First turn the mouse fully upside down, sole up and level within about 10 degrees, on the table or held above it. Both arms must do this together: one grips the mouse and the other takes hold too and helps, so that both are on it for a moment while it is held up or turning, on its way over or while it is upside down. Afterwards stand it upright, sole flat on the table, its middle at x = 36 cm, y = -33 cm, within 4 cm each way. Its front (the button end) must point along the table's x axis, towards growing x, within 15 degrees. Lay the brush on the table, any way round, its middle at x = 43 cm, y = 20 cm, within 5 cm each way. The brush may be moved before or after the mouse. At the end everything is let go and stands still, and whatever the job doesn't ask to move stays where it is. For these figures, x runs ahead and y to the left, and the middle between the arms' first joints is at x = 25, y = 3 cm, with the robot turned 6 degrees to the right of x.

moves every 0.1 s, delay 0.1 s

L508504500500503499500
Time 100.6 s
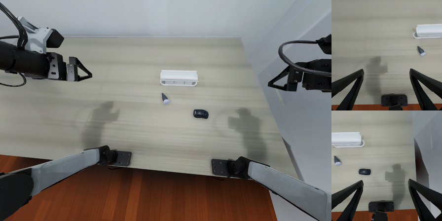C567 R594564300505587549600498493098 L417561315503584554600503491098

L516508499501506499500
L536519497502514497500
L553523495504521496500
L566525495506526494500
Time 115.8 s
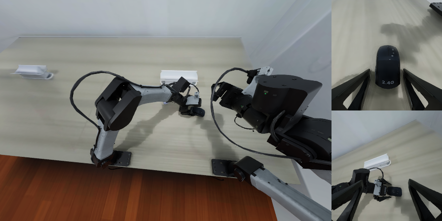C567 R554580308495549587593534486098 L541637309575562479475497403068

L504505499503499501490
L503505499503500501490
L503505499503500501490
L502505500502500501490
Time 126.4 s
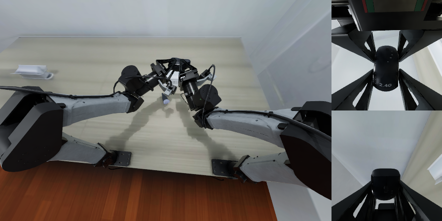C567 R513573337474479594504597523052 L508573335583485554500597525052

R500500500500500500495
R500500500500500500495
R500500500500500500505
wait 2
L500501500500500500524
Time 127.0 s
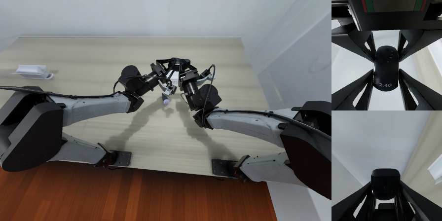C567 R513573337474479594504597523051 L508573335583485554500597525052

L500501500500500500524
L500501500500500500516
R501498500 L500503500
R501497500 L500503500
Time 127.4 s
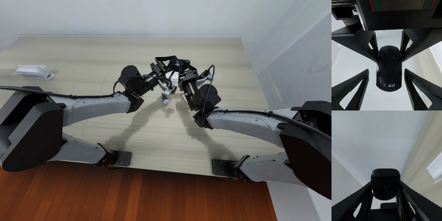C567 R513574337474480594504597522051 L508572335583484554501596526076

R501497500 L500503500
R505497499 L495504497499500500512
R509497498 L490505493499500500512
R519491502503501500500 L477511483497499502507
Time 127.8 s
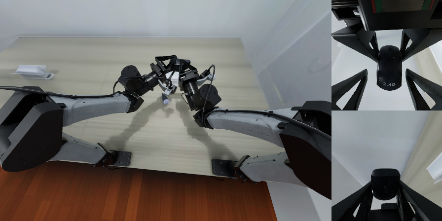C567 R513574338474480594504597522051 L508572335583484554501596526084

R528485504505501499500 L465516475494498503500
R523466513511502498500 L469523479487494509500
R514447520518503496500 L481531486480492514500
R503430524523503495500 L493544493474490521500
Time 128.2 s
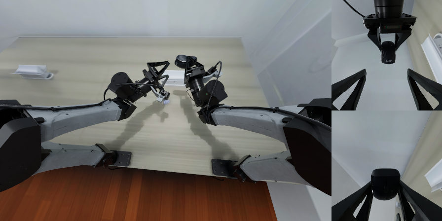C567 R521572343477477595507597525051 L500574328582489557498597522087

R498426527526504493500 L496559497469487527500
R501435527525505491500 L498565499468487531500
R503442527524506489500 L495562499470486534500
R507441524524507489500 L491560497473487536500
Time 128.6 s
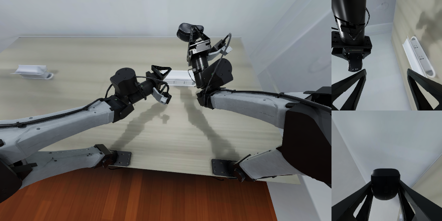C567 R522549353480455587512587548051 L500583327575520563477597498087

R509437521526507489500 L490561494474488538500
R513435516527508489500 L489565493476490541500
R515436513528508488500 L487570492476491543500
R518441508528509488500 L484569489479492545500
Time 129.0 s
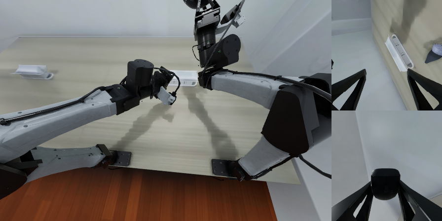C567 R526531362482437576521573565051 L502590327561548563454586479087

R519444505528509487500 L482564488481493545500
R520450500528509487500 L481559487484496545500
R520454496527508487500 L480555487485497546500
R520461491526508487500 L478552487487499546500
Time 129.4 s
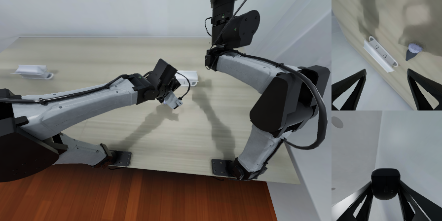C567 R535511365483418554534547582051 L503605326535576556429560463087

R520467489525508488500 L478548486488500546500
R516476489521508489500 L476542485490502542500
R512484491517507490500 L476536486491502538500
R506494497510505492500 L476527487493502531500
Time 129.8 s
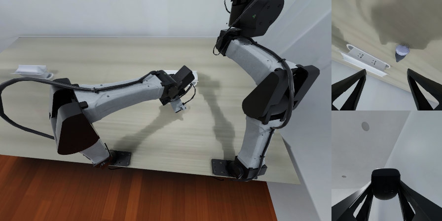C567 R545495359477406524546512588051 L504617325502588548412524460087

R502499502505503494500 L477520489494502525500
R498504509499502496500 L479515490495501518500
R496506513496501498500 L482511492495501514500
R497507515494501499500 L485511493496501511500
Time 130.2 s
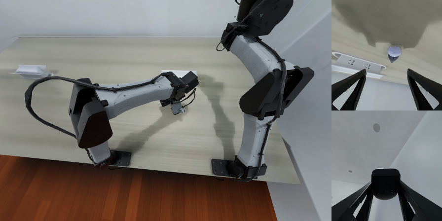C567 R547492354473405513548498587051 L501621324489588546409509460087

R498506516494501500500 L487512493496501510500
R498506516493501500500 L487513492496501510500
R498506516493501500500 L488512493496501509500
R498506516493500500500 L491508494497501506500
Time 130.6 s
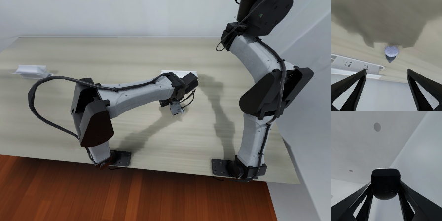C567 R546492355472405513549497587051 L499622324484588545408504460087

R498506514494500500500 L495503496498501503500
R499505511496500500500 L498501498
R499504507 L499501498
R500501503
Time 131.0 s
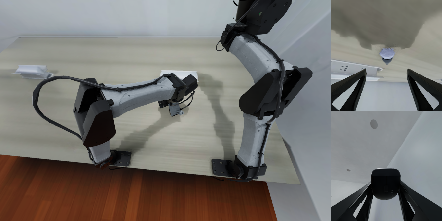C567 R546493358471406517549501587051 L498623323481588543408500461087

R501498498
R502496494
R502495493
R501495493
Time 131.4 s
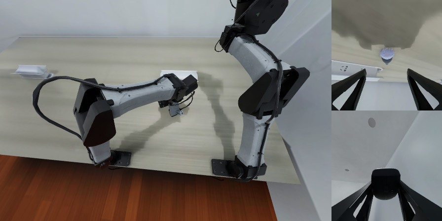C567 R546495360471406520549503587051 L498623322481588543408499461087

R501495493
R501496494
R501497495
R500498497
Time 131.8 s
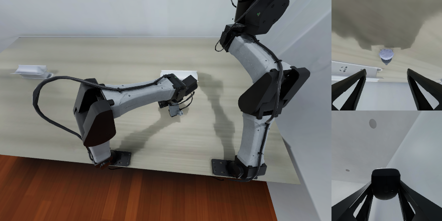C567 R546494359472406518549502587051 L498624322481588543408499461087

R500498498
hold
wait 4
R500500499498500499500 L497509510500500500495
R501502498496500498500 L493519519500501500495
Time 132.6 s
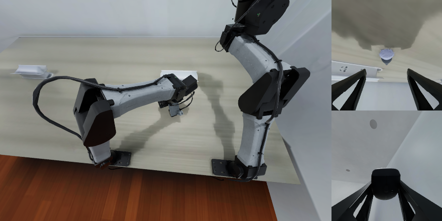C567 R546494359472406518549502587051 L498624322481588543408499461087

R504508496490500494500 L491530524500502500490
R507508489487500491500 L489539527499501500490
R511508478483499487500 L491540524499501501490
R514508471480499484500 L496535520499501500490
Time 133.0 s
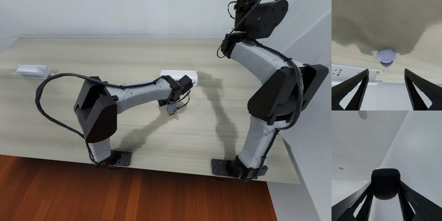C567 R547502363467412534550514585051 L495630328482588543407499462074

R513515470476498481500 L499524513500501500490
R511522473474497480500 L500516510500501499490
R508532478470496479500 L499511507500500500494
R507542482467496479500 L497510505
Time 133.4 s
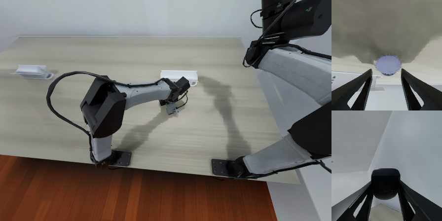C567 R553506353454430554554526580051 L495636331483588544407500464061

R506549484466496478500 L496510504499499501490
R507551482466496478500 L495510503498499501495
R507552481467496479500 L495510503498499501490
R507554480468496481500 L495510503498499502490
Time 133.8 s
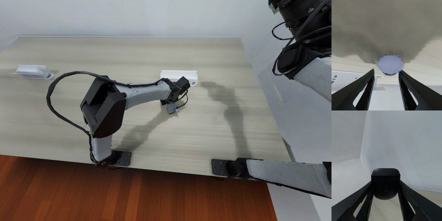C567 R557515348443457570559538571051 L495636331484588545407501464052

R506554479470496482500 L495509502498499502490
R506555478471496483500 L498506501499500501490
R507551477473497484500 L500500501500500500490
R507543474476497484500 L501498501500500499490
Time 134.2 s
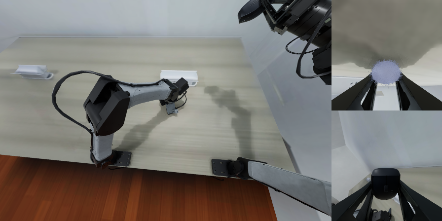C567 R562531341438495578567549556051 L494639332481588543407498463037

R507537470478496484500 L501491501500500499490
R507535467479496484500 L501485501500500499495
R508538463477495484500 L497475495500500499495
R509544461475495483500 L494465489501500499495
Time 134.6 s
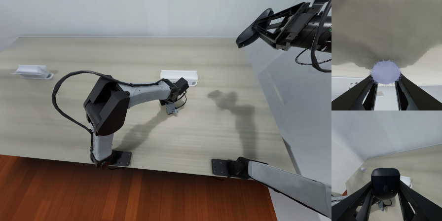C567 R565542336440521577574552544051 L494639331481589543407498463035

R512553458472496482500 L487458479501500499505
R515563458468496481500 L483453471502500498500
R517571455465497480500 L475463459
R518571453465497480500 L472476452
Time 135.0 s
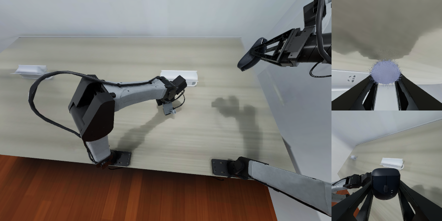C567 R569554324444550567581548532051 L490632328481589542407497463035

R519569449466497479500 L470486446
R520568448466497480500 L472489449502499498500
R522573446465498480500 L473488452503499496500
R522574445465498480500 L474488454504498495500
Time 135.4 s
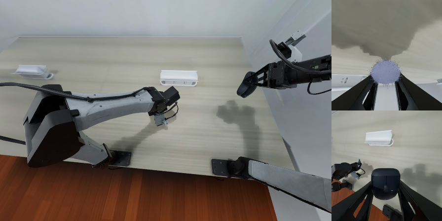C567 R575576308459582539591537516051 L478629309479590539407494464035

R521572445466498480500 L473488454505498495500
R522569445467498480500 L473490454504498496500
R520566446469498480500 L471492453504498497500
R521565446470498480500 L468493453504497498500
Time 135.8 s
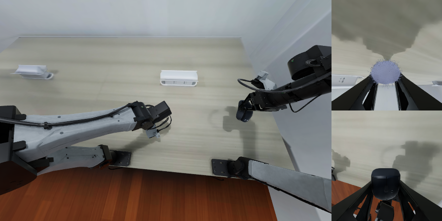C567 R582599290477597506597523506051 L469627293482590541406497465035

R521565449472499481500 L470504458504497499500
R521566453474500482500 L472515465503496500500
R516568466480500486500 L478521477503496501500
R512569477486500489500 L486521485504496500500
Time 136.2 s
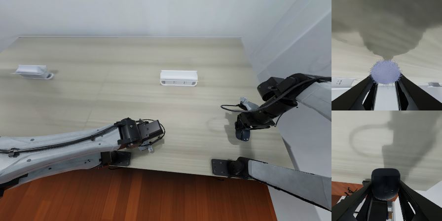C567 R587619273495597475600507504051 L460631279482589541406496466035

R507555491494500493500 L496514495505497497500
R504542499499501495500 L502512500505498496500
R502527503502501497500 L502509502504498497500
R500519501 L502506503504499498500
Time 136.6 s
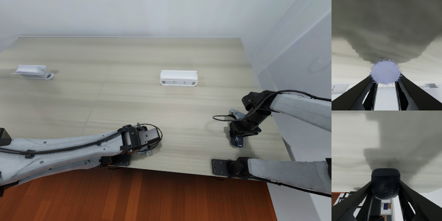C567 R590635269501595467600500504051 L457637276481589541407497464035

R498513497 L502502502503499498500
R497508494497500501500 L501500502503500499500
R496506491496500501500 L499499501503500499500
R496505490495500502500 L498499501
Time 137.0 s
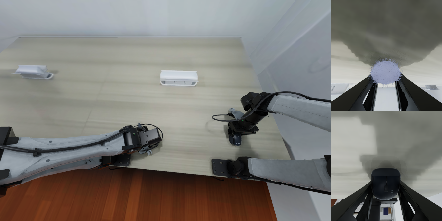C567 R591638271503596471600498504051 L458638277482589542407499463035

R496505490495500501500 L497499501
R496505490495500501500 L498498501
R496505490496500501500 L499498501
R497503492497501501500 L500498500
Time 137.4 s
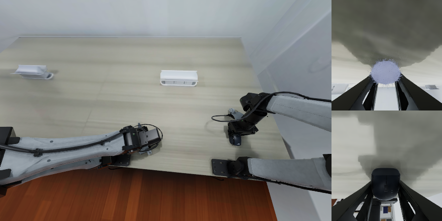C567 R590638271503595470600498504051 L458638277482589542407499463035

R498501496 L500498500
R498501497 L500498500
R498501497
R499501497
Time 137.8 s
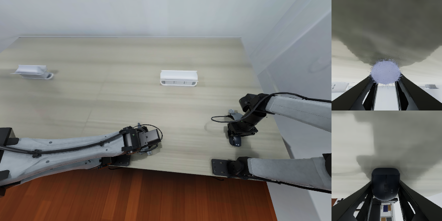C567 R590639269503595468600499504051 L458638277482588544407500463035

R499501497
R499501497
R499501497499500501530 L500500500500500501530
R499501497499500501530 L500500500500500501530
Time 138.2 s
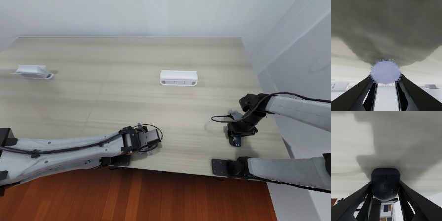C567 R590639269503595468600499504057 L458638277482588544407500463041

R499500500500500501518 L500500500500500501518
R500498504
R500497504
R500497504
R501481507 L502477494
R501465510 L505453488
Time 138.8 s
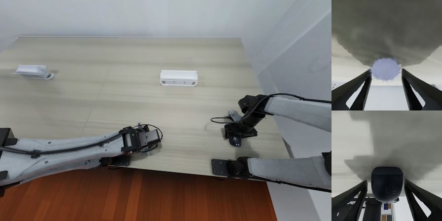C567 R590640268502594466600499504080 L458638277482588544407500463064

R501451512 L507439486
R500445508 L503436485
R498449501 L491455487498497503500
R496453497496500500500 L487470489498497506500
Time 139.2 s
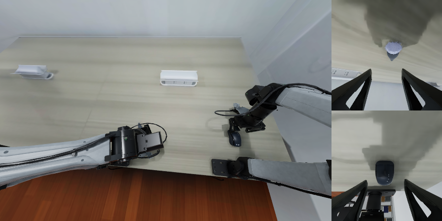C567 R591627274502596471600499503080 L464620274487588546406504465064

R496464494496500500500 L487485493498497505500
R497473494497500500500 L491492495498498503500
R498483493 L495496497
R498489495 L499497498
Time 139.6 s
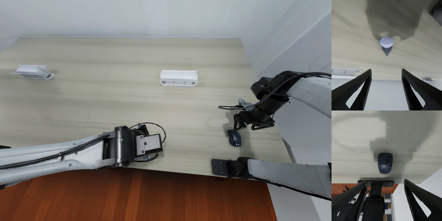C567 R590618274502595468600499504080 L461615272481587545407499463064

R499492498 L501497499
R499493500 L502497499
R499493501 L502497499
R500493501 L501498499
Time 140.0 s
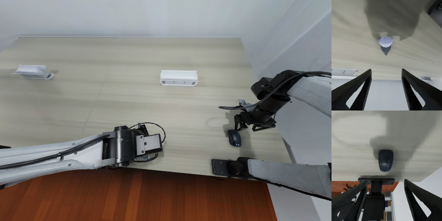C567 R590617273502594466600500504080 L460615272481587545407498463064

R500494501
R500497501
hold
hold
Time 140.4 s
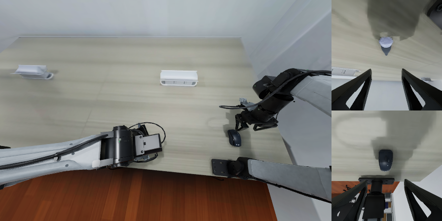C567 R590615273502595467600499503080 L460615271481588544407499463064

hold
hold
hold
hold
